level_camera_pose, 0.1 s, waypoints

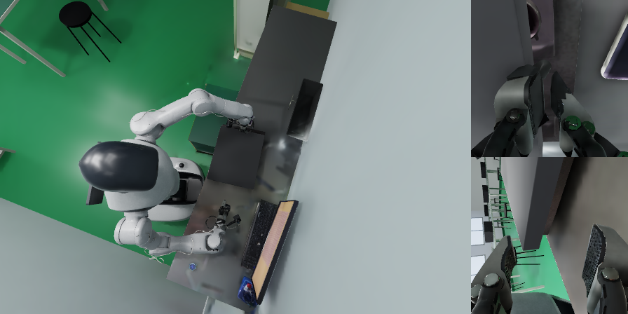R -65 1273 -6, 22 34 91, 16 91 -38, 61. L 59 1306 523, 0 100 0, 23 0 97, 0. Camera 1373, 0 97 23, 100 0 0
R484818248522534591516591462061 L515827381500600500523500597000

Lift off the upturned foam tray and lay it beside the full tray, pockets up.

R485820252517530594512594468060 L515827378500600500524500597000
